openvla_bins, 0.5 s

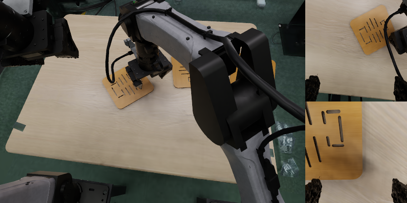R -8 -69 588, 3 44 90, 87 -45 19, 76. L -198 -95 375, 17 13 98, 98 -14 -15, 81. Camera 547, -5 -42 -91

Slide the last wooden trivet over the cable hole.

170 136 122 128 141 153 176 157 144 159 113 127 116 189
